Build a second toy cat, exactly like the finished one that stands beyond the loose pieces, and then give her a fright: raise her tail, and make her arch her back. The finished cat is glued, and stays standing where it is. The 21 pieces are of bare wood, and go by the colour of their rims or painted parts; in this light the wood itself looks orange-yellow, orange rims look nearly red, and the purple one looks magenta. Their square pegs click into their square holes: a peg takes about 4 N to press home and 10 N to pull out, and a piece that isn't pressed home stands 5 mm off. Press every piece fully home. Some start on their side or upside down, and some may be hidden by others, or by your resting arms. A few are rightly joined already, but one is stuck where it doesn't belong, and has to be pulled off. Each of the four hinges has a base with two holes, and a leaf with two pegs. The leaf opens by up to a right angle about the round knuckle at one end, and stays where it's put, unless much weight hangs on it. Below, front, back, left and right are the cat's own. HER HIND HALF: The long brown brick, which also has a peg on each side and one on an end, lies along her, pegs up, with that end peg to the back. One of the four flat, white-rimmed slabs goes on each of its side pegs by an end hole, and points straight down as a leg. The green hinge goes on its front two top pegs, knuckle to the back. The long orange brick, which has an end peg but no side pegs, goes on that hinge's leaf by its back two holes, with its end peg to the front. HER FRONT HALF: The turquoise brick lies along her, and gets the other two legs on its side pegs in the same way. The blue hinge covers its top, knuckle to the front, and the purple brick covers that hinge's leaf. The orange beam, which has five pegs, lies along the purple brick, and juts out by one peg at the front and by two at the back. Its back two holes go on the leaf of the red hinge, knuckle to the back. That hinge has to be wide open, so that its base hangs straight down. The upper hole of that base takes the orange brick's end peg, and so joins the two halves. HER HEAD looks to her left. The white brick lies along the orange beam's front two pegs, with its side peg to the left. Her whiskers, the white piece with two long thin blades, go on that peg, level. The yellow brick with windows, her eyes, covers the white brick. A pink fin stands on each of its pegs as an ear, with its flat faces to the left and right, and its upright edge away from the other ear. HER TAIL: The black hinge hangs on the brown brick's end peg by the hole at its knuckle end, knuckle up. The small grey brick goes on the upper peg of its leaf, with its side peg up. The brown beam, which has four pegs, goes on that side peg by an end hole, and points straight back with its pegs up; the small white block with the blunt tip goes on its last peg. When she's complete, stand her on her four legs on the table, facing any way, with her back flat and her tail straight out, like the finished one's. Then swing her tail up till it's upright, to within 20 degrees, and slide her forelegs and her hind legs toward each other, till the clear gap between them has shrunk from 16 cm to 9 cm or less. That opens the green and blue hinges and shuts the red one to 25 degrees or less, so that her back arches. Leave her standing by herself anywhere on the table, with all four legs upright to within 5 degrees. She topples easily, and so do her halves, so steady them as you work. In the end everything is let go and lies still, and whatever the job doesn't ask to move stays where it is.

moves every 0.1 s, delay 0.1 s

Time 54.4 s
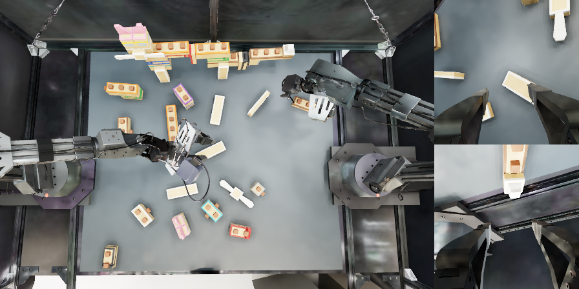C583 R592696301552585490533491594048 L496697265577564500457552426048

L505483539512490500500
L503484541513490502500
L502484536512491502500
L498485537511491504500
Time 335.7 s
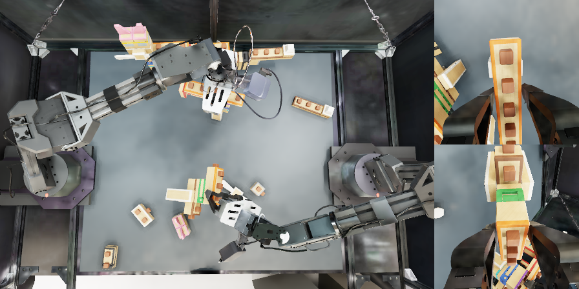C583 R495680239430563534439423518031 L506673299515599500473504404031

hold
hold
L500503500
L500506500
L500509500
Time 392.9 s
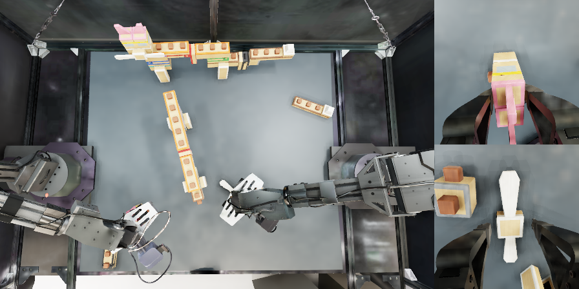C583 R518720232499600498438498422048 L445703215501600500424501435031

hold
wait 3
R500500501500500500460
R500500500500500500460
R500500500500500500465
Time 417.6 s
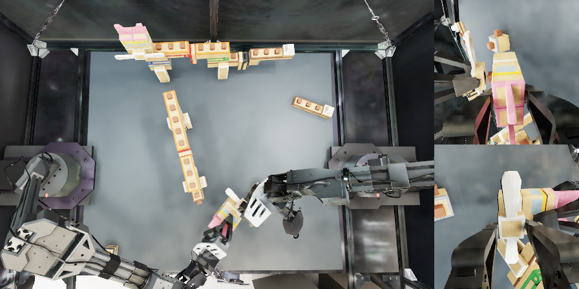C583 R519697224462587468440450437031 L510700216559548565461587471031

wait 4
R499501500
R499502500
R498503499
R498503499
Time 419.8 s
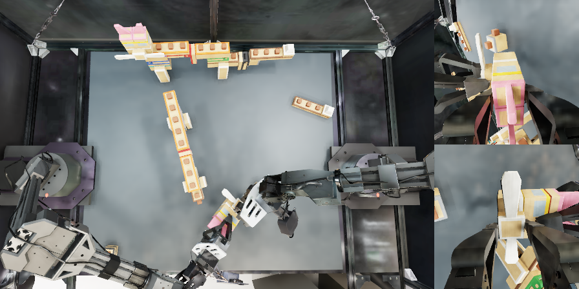C583 R516701223461586468441450436031 L509701216558549565459587471031

R499503498 L507485505
R500503499 L507485505
R500502499500499501490 L507486506
R501502499501498501490 L508486506
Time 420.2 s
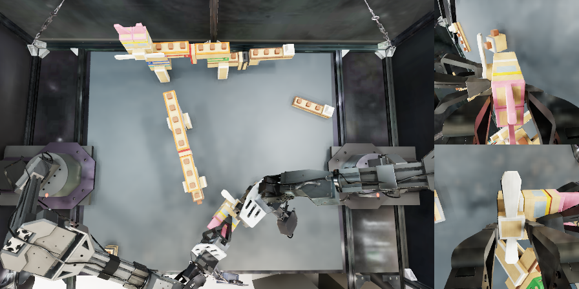C583 R516701223461586467442449436031 L509701215558549565459586471031

R501503500500501500490 L508486506
R502503500499503499490 L508487506500500497490
R502503500 L508488505500500497490
R502502500 L507489505500500497490
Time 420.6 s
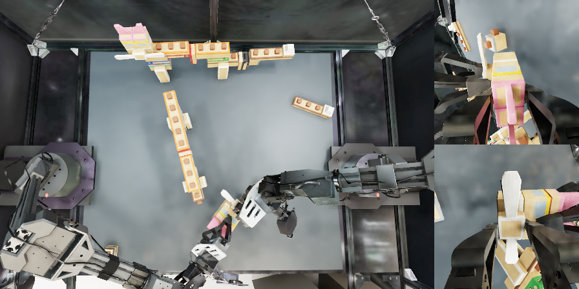C583 R516701223460586467442449436031 L509700215558550565458586471031

R503502500 L507491504500500497490
R502501500500501499490 L506492504500500497490
R503500500 L506493503
R503500500 L505494503
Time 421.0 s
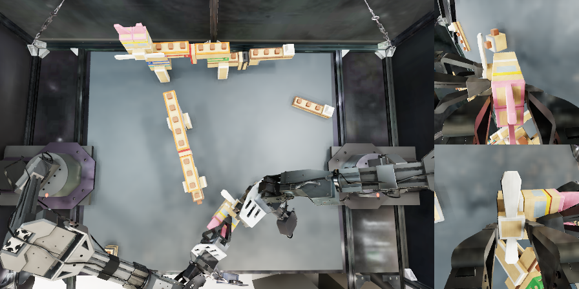C583 R516701223460586467441449437031 L509700215558550565459586471031

R503500500 L504494503
R503500501501500499490 L504496503
R503499501 L503497502
R502499500 L502499502
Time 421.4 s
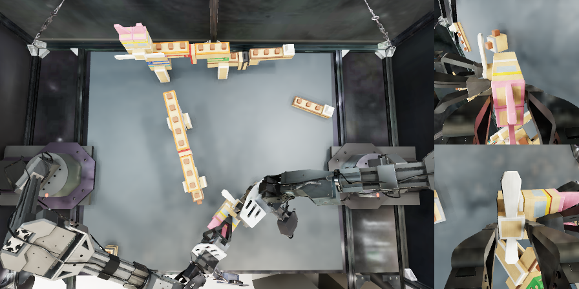C583 R516701223461586467441449437031 L509700215558549565459587471031

R502499501 L501500501
R502499501 L501500500
hold
hold
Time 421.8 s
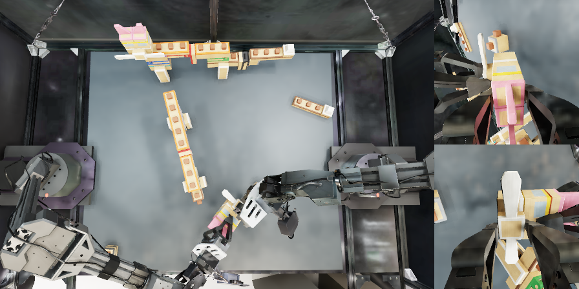C583 R516700223461586468441450437030 L510700215559549564460587471031

hold
hold
hold
hold
hold
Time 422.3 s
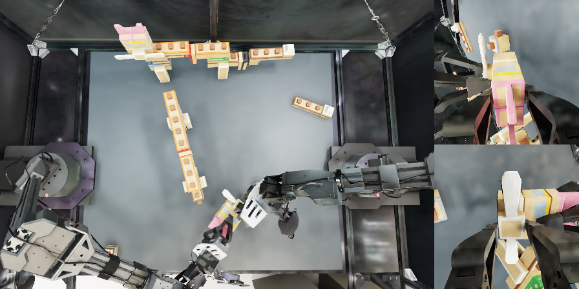C583 R517700223461586468441450437030 L510700215559548565461587471031

L500502501
R500501500501499500514
R500501500501500500511
R500501500500500500509
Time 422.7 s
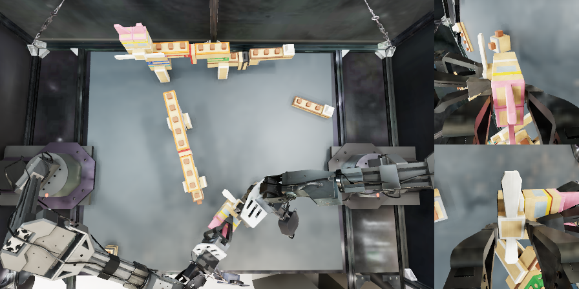C583 R516700223461586468441450436036 L510699215560547565462588472031

R501501498 L497504501
R502501498 L497504501
L497504500
R503495501 L498503500
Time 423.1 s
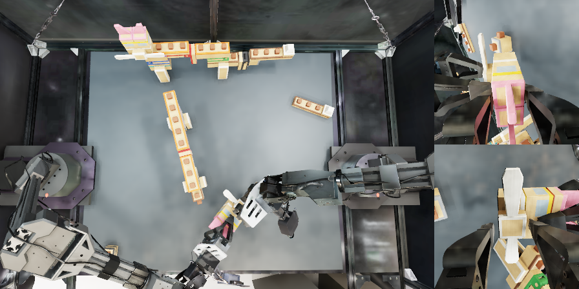C583 R516700223461586468441450437041 L511699215560547564462588471031

R505489503 L498503501
R504487504 L499502501
R504485502500499501500
R504483499500499502500
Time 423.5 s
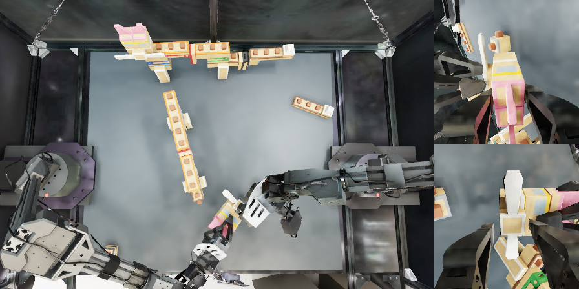C583 R518699224462587468441451436041 L510700215560548564461587471031

R505481498
R504482497500499503500
R504485492500497503500
R504487487499496503500
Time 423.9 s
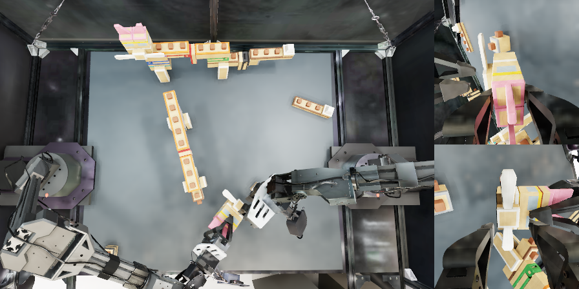C583 R520693224461586468443450435041 L510700215560548564461587471031

R505488484499495503500
R505487484499495503500
R505487484500495504500
R504488484500495504500
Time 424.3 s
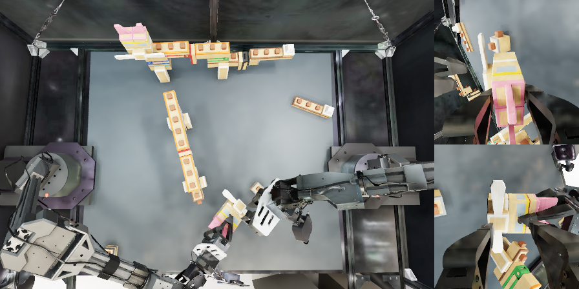C583 R521690219460585465448448433041 L510700215560548564461587471031

R503490486500496503500
R502493491500498502500
R501495496
R500496498
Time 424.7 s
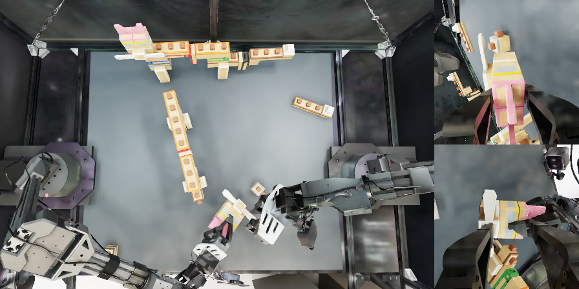C583 R523688215460584464452447430041 L510700215560548565461587471031

R500497498
R500497498
R500497498
R500497499
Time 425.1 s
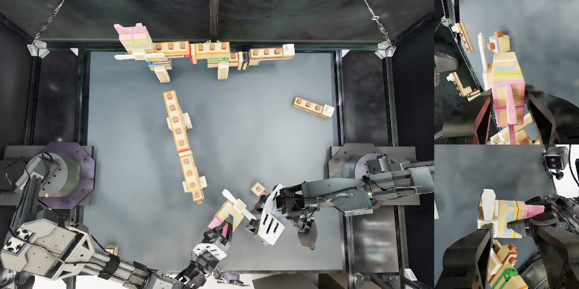C583 R523687215459584464452447431041 L510700215559548565461587471031

hold
hold
hold
R512504487500495499500
R542513461501485496500
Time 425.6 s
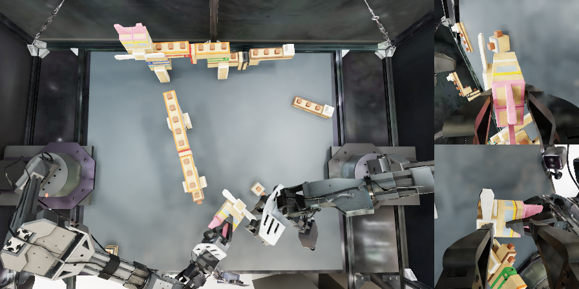C583 R523687215459584464452446430041 L510700215559548565461587471031

R568520442502476494500
R567519449502477495500
R539511474501487497500
R514506494501496499500
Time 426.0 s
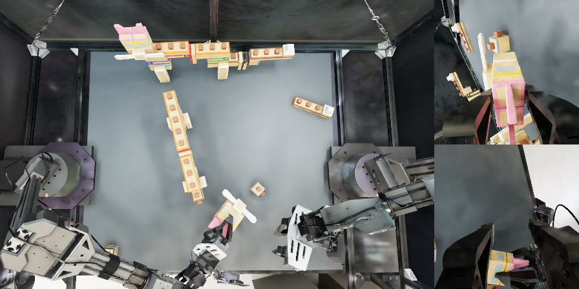C583 R543692198473586457467449420041 L510700215559548565461587471031

R502503502
R501502502
R500501502
hold
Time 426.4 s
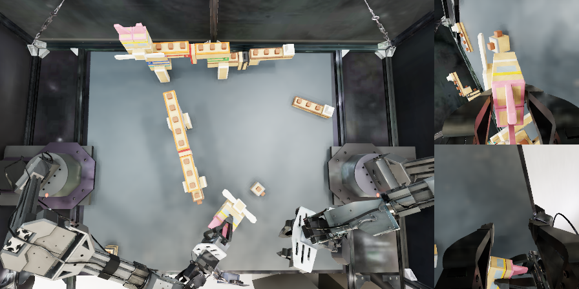C583 R545693197474586457468450419041 L510700215559548565461587471031

R500502501
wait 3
L501496506498497499490
L502493513495493497490
L504488520493489495490
L506482524491486493490
L507478525490485492490
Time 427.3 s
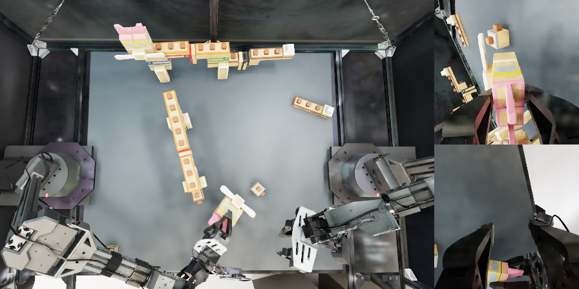C583 R545693197474586457468450419041 L510701219555550567464587465031

L507474524489485491490
L506471525488484490490
L506470526487483489490
L505470527487482489490
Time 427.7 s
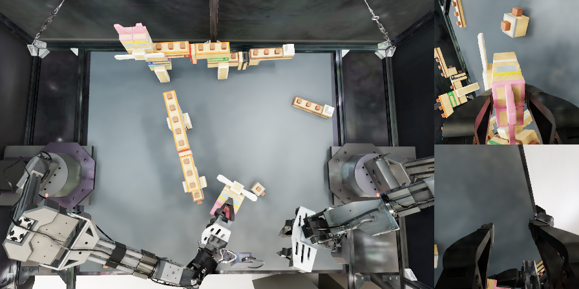C583 R545693197474586457468450419041 L512696227546554571477584451031

L505470528487482489490
L504469529487482489490
L503468528487482488490
L502468528487481488490
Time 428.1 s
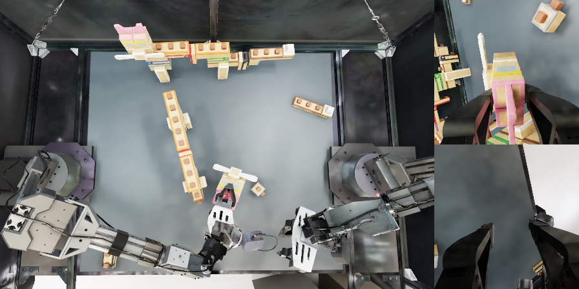C583 R545693197474586457468450419041 L513690237535559572497578438031

L501469528487481488490
L500469528487482488490
L500468527487482488490
L499467527488482487490
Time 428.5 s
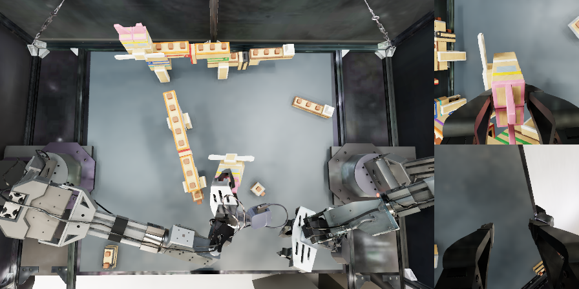C583 R545693197474586457468450419041 L513684245526565571516570430031

L499467526488482487490
L498467526488482487490
L497467526488482488490
L496466525488482488490
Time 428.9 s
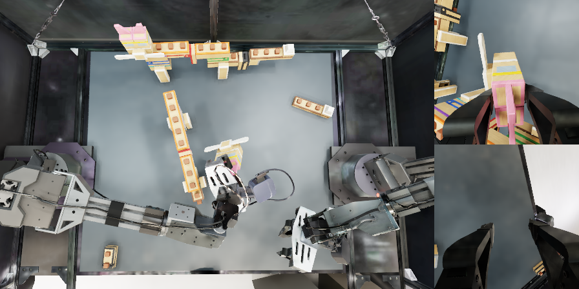C583 R545693197474586457468450419041 L513677254518572567539557428031

L496466526488482487490
L495465525488482487490
L495465525488483486490
L494464524489483486490
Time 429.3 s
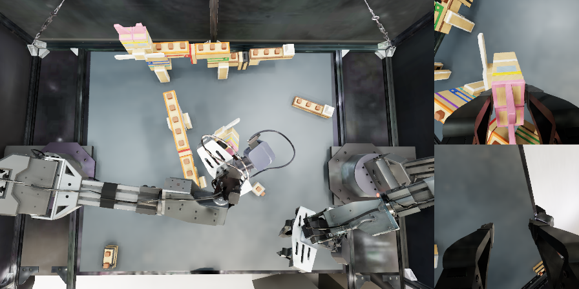C583 R545693197474586457468450419041 L511668264511580559562541433031

L493464524489483487490
L492464523488483487490
L491464523488483487490
L489465523489483487490
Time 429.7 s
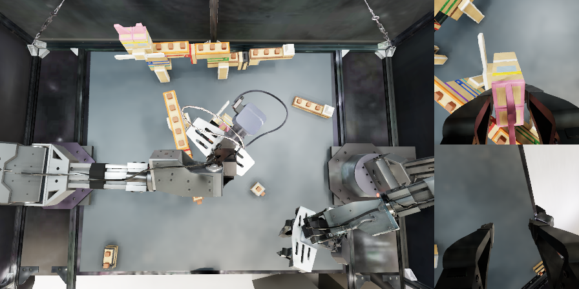C583 R545693197474586457468450419041 L508660273509586551579525445031

L488465523489483487490
L486468521489483488490
L484471522489483489490
L481476520489483491490
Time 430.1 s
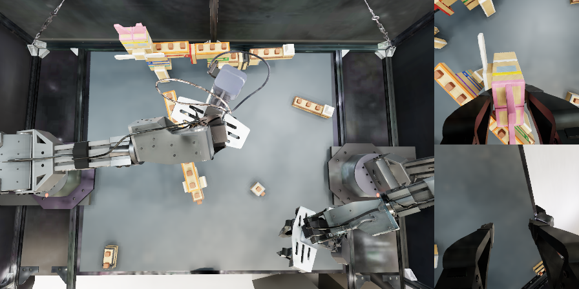C583 R545693197474586457468450419041 L504652282508591541592509461031

L479479519489484493490
L477484517488484494490
L476487516488484495490
L475492514488483497490
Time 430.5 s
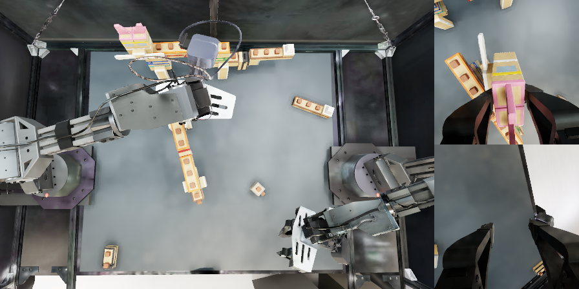C583 R545693197474586457468450419041 L496647289506596529598500481031

L473496513488484499490
L473499510488485500490
L473500509488485499490
L475502506489486499490
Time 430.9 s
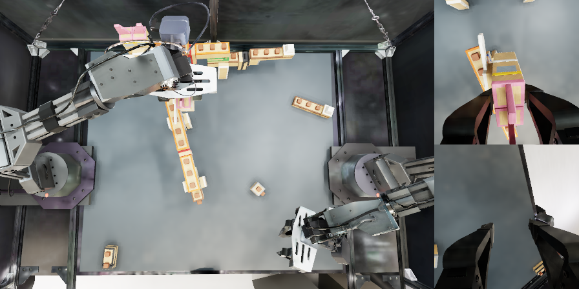C583 R545693197474586457468450419041 L487647295501599516600499502031

L479503505490488499490
L487501502493493500490
L490502501495495499490
L491504500495495499490
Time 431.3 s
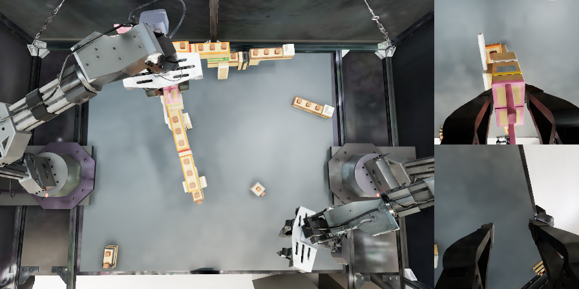C583 R545693197474586457468450419041 L481649297498600505599501515031

L492504501496495499490
L494502502497496499490
L496502501498497499490
L496502500498498499490
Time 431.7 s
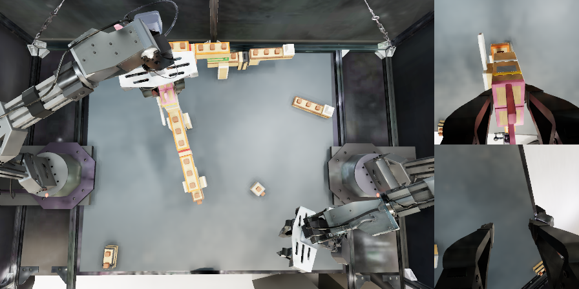C583 R545693197474586457468450419041 L478652298497600501598502520031

L496503500498497499490
L496504501498497498490
L497502501498498498490
L498500500
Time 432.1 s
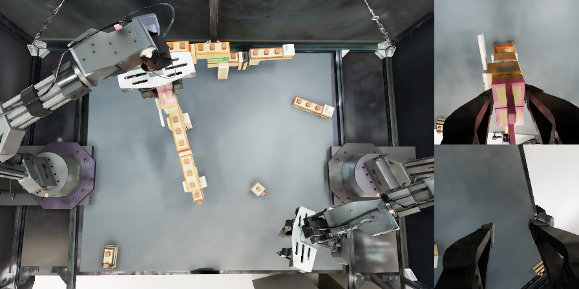C583 R545693197474586457468450419041 L477654298497600499597503522031

L499498500
L500498500
L500497500
L500497500
L500497501
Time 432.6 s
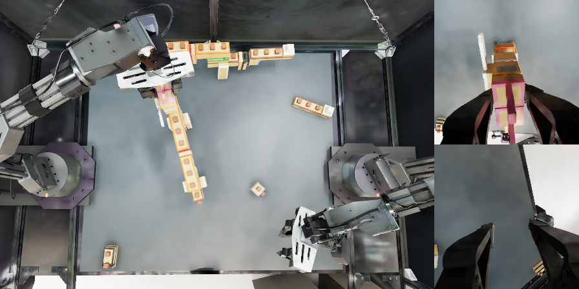C583 R545693197474586457468450419041 L476654298498600498597503523031

hold
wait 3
L501499500501500500490
L502498501502500501490
L502500501
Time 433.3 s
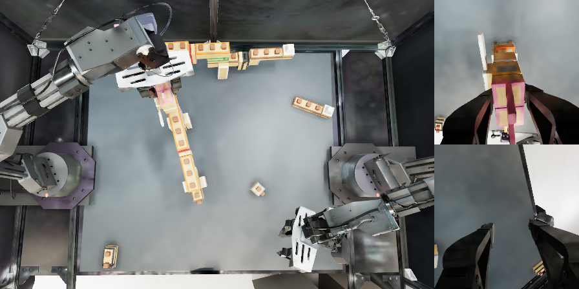C583 R545693197474586457468450419041 L476654298498600498597502524031

L503502500
L503504499
L502505498
L502505498
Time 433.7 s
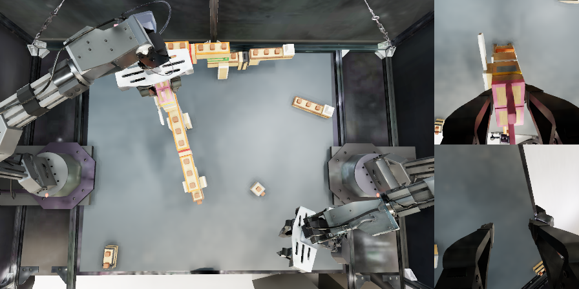C583 R545693197474586457468450419041 L476653299499600499597502524031

L501505497
L501504497
L501504497
L501504497
L501504497
L500503498
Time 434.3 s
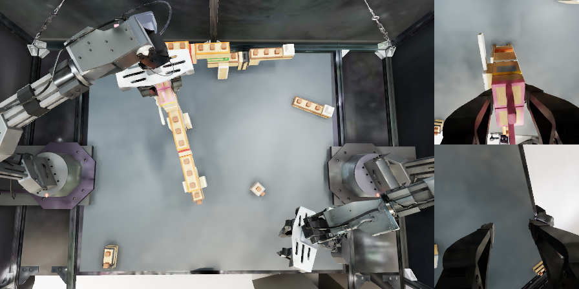C583 R545693197474586457468450419041 L476654299499600499597501524031

L500503499
L500503500
L500502500
L500502500
L500502500
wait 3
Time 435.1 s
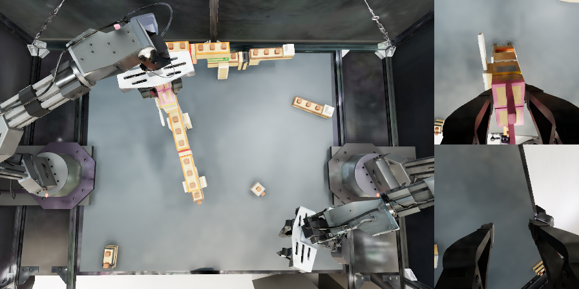C583 R545693197474586457468450419041 L476654298498600499597502524031

hold
L501501500
L501503499
L501505499
L501505499
L501504500
L501504500
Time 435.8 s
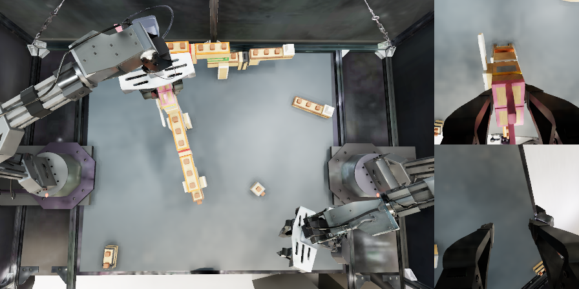C583 R545693197474586457468450419041 L477656298498600499597503524031

L500503500
hold
hold
hold
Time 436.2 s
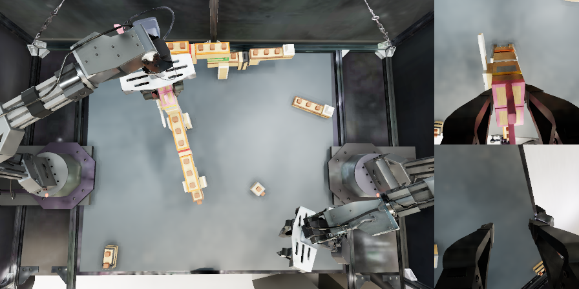C583 R545693197474586457468450419041 L477657298498600499597503524031

hold
L500502500
L500505500
L500507500
L500509499
L501511499
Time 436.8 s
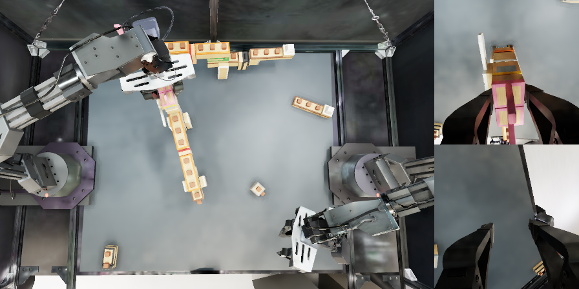C583 R545693197474586457468450419041 L477658299498600500597502524031

L501512499
L501511499
L501509499
L502508499
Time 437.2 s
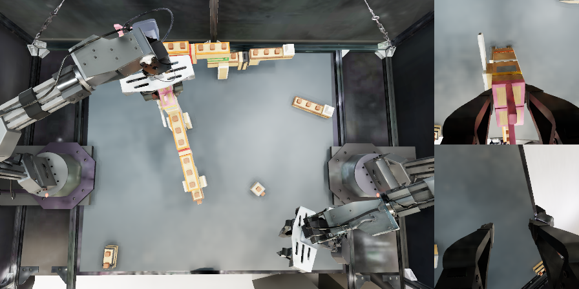C583 R545693197474586457468450419041 L477659298499600501597501524031

L502509499
L502506499
L501504499
L501502499
L502500499
L502500499
